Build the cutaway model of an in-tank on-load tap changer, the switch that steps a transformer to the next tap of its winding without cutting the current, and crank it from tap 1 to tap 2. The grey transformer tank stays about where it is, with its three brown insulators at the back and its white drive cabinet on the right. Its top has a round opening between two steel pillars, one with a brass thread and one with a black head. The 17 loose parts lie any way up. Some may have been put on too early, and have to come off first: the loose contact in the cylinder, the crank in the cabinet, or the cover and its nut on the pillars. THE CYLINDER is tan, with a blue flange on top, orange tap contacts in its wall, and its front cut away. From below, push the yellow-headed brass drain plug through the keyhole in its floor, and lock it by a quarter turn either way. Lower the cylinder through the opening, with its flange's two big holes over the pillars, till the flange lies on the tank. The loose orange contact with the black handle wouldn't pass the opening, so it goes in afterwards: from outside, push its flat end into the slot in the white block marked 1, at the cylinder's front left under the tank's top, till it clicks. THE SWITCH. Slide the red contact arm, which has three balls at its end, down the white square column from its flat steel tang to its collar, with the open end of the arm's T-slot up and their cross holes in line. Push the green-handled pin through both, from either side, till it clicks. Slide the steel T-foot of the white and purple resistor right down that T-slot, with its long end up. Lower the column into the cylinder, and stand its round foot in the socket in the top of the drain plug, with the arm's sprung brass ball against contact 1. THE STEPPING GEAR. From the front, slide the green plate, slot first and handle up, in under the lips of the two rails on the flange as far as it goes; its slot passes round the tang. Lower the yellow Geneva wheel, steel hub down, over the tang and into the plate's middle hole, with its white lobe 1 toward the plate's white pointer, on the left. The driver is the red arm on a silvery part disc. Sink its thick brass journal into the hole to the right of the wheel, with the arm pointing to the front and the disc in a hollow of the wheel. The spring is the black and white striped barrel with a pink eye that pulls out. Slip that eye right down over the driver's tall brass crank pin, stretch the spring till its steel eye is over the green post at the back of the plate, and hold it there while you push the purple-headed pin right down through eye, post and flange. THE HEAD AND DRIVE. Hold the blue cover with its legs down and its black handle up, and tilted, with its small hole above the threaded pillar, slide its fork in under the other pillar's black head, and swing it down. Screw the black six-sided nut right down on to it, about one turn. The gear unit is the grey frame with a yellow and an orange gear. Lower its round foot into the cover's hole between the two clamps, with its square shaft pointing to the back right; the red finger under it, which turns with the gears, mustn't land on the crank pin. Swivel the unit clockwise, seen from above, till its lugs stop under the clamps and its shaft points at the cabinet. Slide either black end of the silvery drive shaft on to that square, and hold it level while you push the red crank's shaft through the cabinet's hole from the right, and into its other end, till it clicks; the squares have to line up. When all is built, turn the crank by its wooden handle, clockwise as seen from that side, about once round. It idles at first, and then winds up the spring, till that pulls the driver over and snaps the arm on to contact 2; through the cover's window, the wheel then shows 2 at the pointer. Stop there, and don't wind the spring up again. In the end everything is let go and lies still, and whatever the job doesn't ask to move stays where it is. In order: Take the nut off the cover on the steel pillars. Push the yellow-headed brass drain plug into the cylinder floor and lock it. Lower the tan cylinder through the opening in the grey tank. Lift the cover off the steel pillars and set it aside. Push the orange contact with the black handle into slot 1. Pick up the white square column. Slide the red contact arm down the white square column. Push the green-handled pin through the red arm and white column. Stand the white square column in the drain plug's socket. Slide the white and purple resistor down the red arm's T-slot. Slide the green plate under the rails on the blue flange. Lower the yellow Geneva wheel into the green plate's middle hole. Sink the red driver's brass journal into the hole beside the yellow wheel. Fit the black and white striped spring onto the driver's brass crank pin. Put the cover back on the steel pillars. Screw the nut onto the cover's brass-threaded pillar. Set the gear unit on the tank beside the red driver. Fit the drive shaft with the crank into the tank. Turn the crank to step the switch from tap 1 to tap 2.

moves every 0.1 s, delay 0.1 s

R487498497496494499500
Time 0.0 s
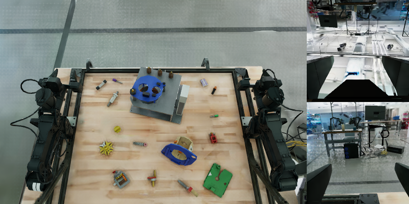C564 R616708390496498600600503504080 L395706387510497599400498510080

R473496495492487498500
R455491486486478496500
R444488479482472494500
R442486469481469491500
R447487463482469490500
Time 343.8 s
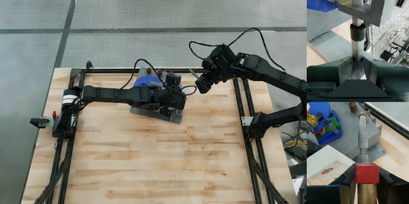C564 R547700369448580528568519571017 L526708360555560557517424563017

L495500501
L496501501
L496501501
L495501502
L495500501
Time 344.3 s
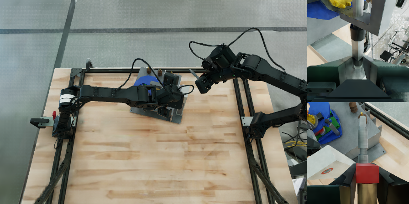C564 R547700369448580528568519571017 L524708360555560557517425564017

L498501500
hold
hold
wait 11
R507498489502494496490
R514497478504487492490
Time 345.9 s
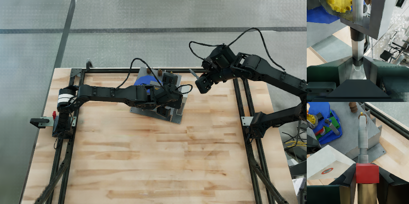C564 R548700368448581528567519571017 L523708361555560557517425563017

R525496465507476487490
R532496458509469484490
R518522466508470485490
R501548479507474488490
R488539493504485493490
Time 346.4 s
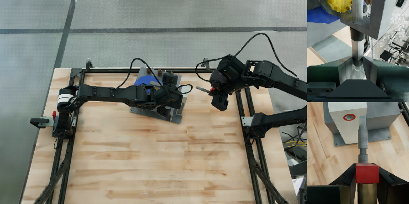C564 R558703352456588516532499595017 L523708361555560557517425563017

R485515501502494498490
R490502503
R497501501
hold
hold
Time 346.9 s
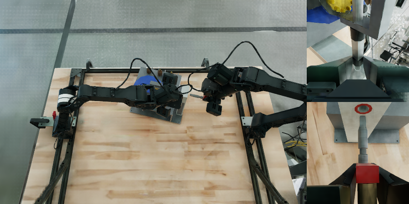C564 R554711352458590514523495597017 L523708361555560557517425563017

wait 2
R498499501500500498490 L500501500500499501490
R497498502 L501502501500497501490
R496498502
R495500501
R495500501
R495500501
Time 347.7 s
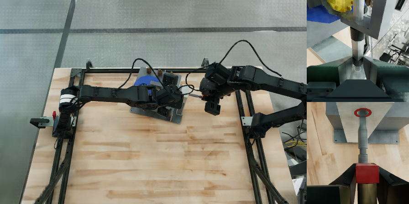C564 R552710352460590514522495597017 L523709361553561559516425564017

R495500502
R495500502
R495499501
R496499501
R496500501
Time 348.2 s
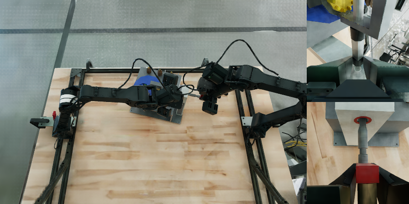C564 R550710353460590514522495597017 L523709361553561559516425564017

R495500501
R494500502
R495500502
R496500501
R496499501
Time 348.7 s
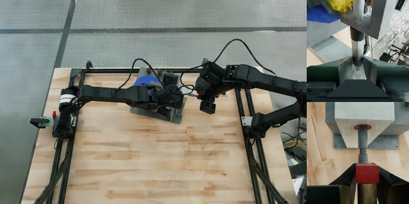C564 R548710354460590514522494597017 L523709361553561559516425564017

R495500501
R495500502
R495500501
R495500501
R495500502
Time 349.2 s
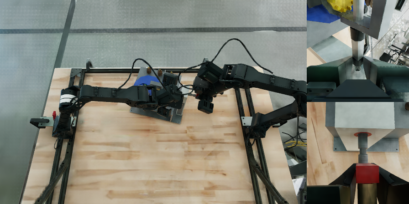C564 R545710354460590515522494597017 L523709361553561559516425564017

R495500501
R496501501
R495500501
R495501502
R495501501
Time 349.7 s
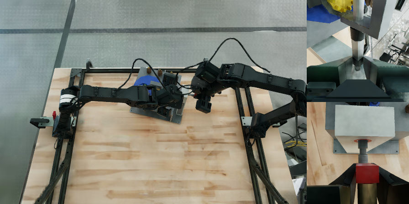C564 R543710355460590515523494597017 L523709361553561559516425564017

R495501501
R494500502
R494500502
R496501501
R495500501
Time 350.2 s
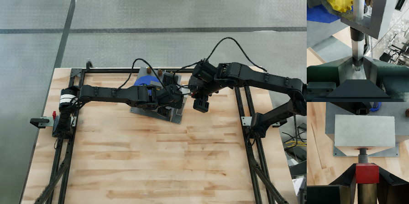C564 R541710355460590514522494597017 L523709361553561559516425564017

R495500501
R494500502
R500500500
R500500500
hold
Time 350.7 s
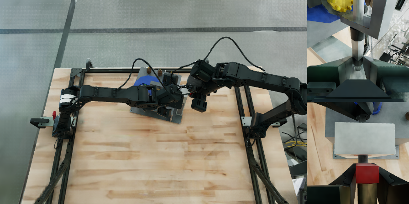C564 R539710356460590515523494597017 L523709361553561559516425564017

hold
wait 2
R499501500500500502490
R498502501500501503490
R497502501
R495501501
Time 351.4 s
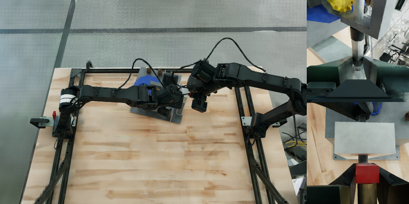C564 R539710356458590515523495597017 L523709361553561559516425564017

R500500500
R500500500
R498500501
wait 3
R500499500500500499490
R500498500499500498490
hold
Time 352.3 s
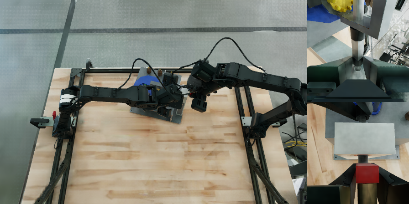C564 R539710356459590515523495597017 L523709361553561559516425564017

hold
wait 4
R498500500
R497500501
R497500501
R496500501
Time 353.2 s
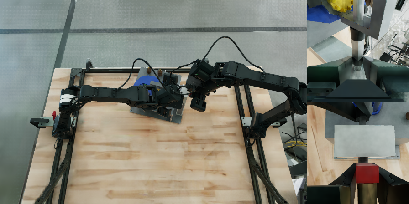C564 R539710356460591514523495597017 L523709361553561559516425564017

R495500501
R496500501
R497500501
R497501501
R497501501
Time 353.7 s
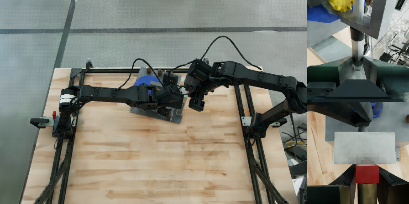C564 R537710356460591514523495597017 L523709361553561559516424564017

R500500500
R500500500
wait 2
R499500501500500500514 L500500500500500500514
R499500501500500500513 L500500500500500500511
R499500500500500500511 L500499500500500500509
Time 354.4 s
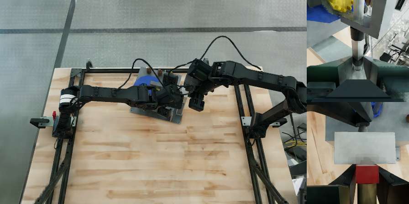C564 R537710356461591513523496597022 L523709361553561559516424564022

hold
hold
R499500501
R499499501
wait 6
R499500502
R501497501501500502500 L494494494
R503495500 L489488488
R505492500501501503500 L481483483
R506490499501501503500 L475482483500499500500
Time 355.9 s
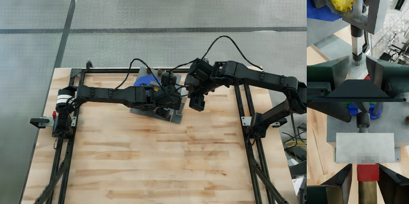C564 R537709356458590514523496597028 L520705358553561559516424564026

R507492498501501503500 L475483485500498500500
R507493498501500502500 L471487491500496500500
R508493498500500502500 L466491495500495500500
R507493498500500502500 L466493498500494500500
R505495499501500502500 L466493499500494500500
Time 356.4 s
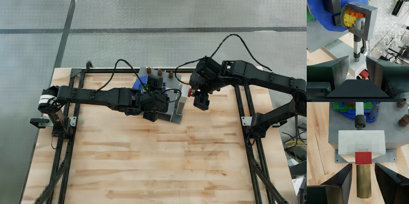C564 R540704356454587516525495597028 L506698352550560562512424564026

R505496499 L465493499499494500500
R504497499500500501500 L466493498499495500500
R502499499 L466493498500495501500
L465493499500494501500
L466493499500494500500
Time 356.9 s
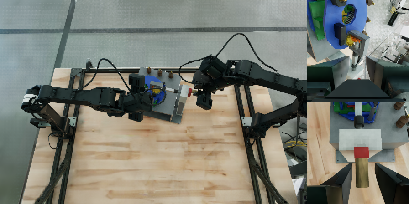C564 R541702355451586516525495597028 L489694352544561566506424565026

R501501500500500500472 L466493499500494500500
R501501499500500500472 L465492499500494500500
R501501500500500500484 L466493499500495500500
R501501500500500500486 L468493499500495500500
R501501500500500499487 L471495500500495500500
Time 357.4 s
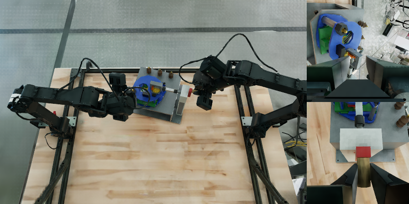C564 R542702355451586516525495597015 L472690351537561571499424565026

R500501500500500499487 L475495499500496500500
L480497499500497500500
L485496499
L488498500500498500500
L490498500
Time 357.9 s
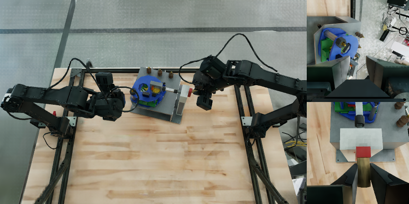C564 R542702355451586516525496597015 L461687350533560573495424565026

L492498500500498500500
L494499499
L495499499
L495499500
L494499500500499501500
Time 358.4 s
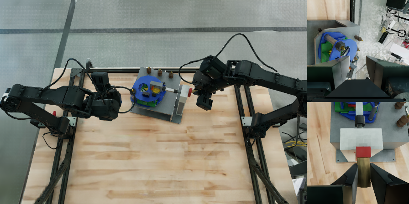C564 R542702355451586516524496597014 L458686350531560573494424565026

L494499500
L496499500
hold
hold
hold
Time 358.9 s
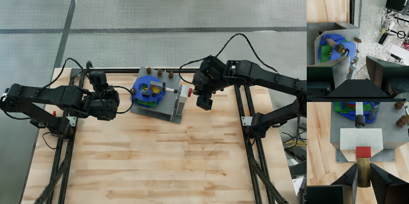C564 R542702355451586516524496597014 L456686350530561574493424565026

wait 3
R501499503
R502500506
R503502510
R504504512
R504507513
R504509512
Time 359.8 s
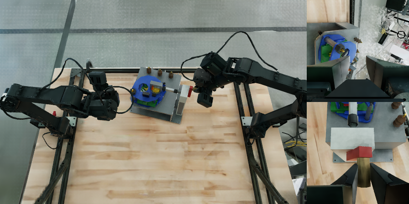C564 R542703359451586516524496597014 L456686350530561574493424565026

R503511510
R502513508
R501514506
R501515504
R500516501
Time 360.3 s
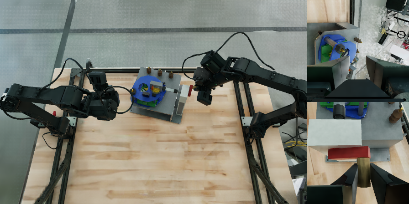C564 R544708363451586516524496597015 L456686350530561574493424565026

R500516499
R499515496
R498513493
R498512491
R497511490
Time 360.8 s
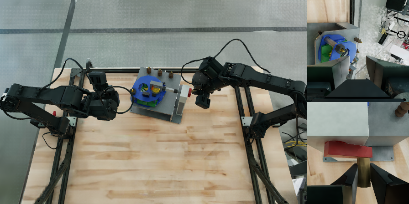C564 R543715362451586517525495597015 L456686350530561574493424565026

R497510488
R497508486
R496505485
R496502484
R496498484
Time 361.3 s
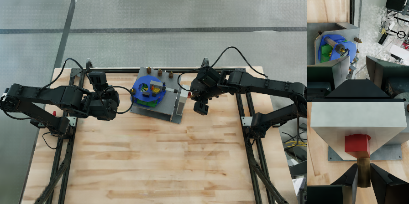C564 R542719356452586518525494597015 L456686350530561574493424565026

R496497484
R496493486
R497491487
R497488488
R498486490
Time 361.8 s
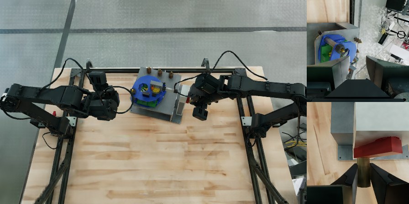C564 R540717350453586517525494597015 L456686350530561574493424565026

R499484493
R499483496
R500483499
R500484501
R501485504
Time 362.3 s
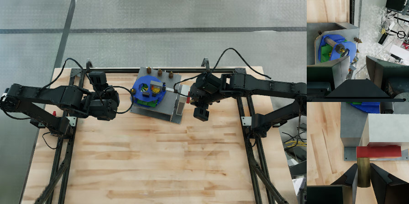C564 R540710347452586516524495597015 L456686350530561574493424565026

R502486506
R503487509
R503488511
R503492510
R503495509
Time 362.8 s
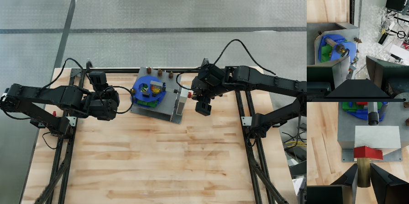C564 R540703350452586516524496597015 L456686350530561574493424565026

R503498507
R502498507
R501498505
R501499504
R502499504
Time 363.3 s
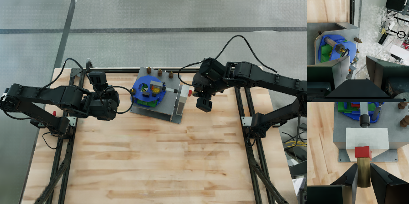C564 R541702353451586516524496597015 L456686350530561574493424565026

R502499506
R501500505
R501500503
hold
hold
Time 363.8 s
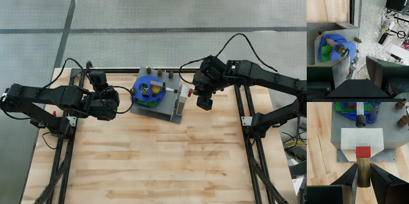C564 R542702355451586516524496597015 L456686350530561574493424565026

hold
R500501501500501500515
R500500501500500500515
R500500500500500500513
hold
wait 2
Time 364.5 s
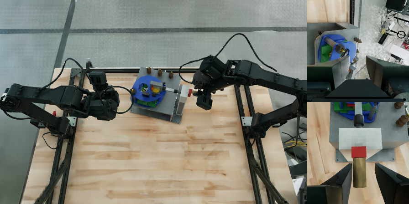C564 R542702355452586516525496597029 L456686350530561574493424565026

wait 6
R503495499
R506491498
R508482497500501501500
R508476496499502501500
R480479500496508506500
R452487504494513510500
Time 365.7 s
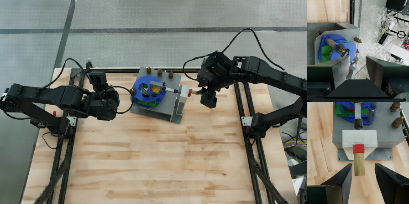C564 R543694354450585517527497596029 L456686350530561574493424565026

R437492504492515512500
R438493502492514512500
R438497498491513512500
R437501498491513512500
R438510498491511511500
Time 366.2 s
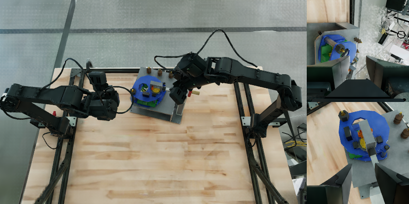C564 R513692355439577520549516586029 L456686350530561574493424565026

R440517499492510510500
R454517499494507507500
R466512500495505505500
R483507500497502502500
R494503500
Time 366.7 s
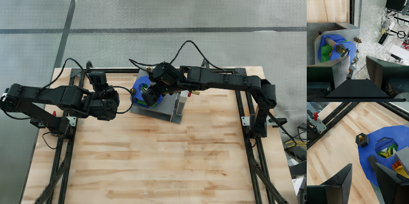C564 R490699354433571521557532576029 L456686350530561574493424565026

hold
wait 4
R509489498
R517477495
R520470493
R520470494
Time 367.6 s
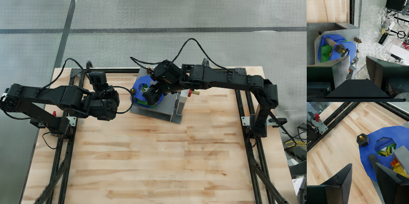C564 R493694353433571521557532576029 L456686350530561574493424565026

R520471494
R520471494
R512482496
R504494498
R500500500
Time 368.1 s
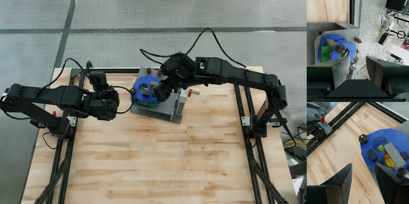C564 R501682350432571521557532576029 L456686350530561574493424565026

hold
hold
hold
hold
hold
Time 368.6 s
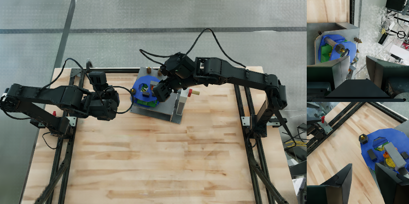C564 R501682350432571521557532576029 L456686350530561574493424565026

hold
hold
hold
hold
hold
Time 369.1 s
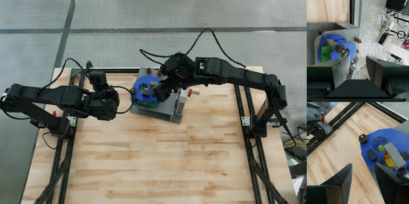C564 R501682350432571521557532576029 L456686350530561574493424565026

hold
hold
hold
hold
hold
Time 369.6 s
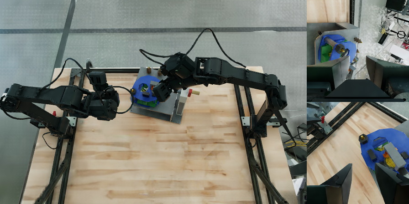C564 R501682350432571521557532576029 L456686350530561574493424565026

done
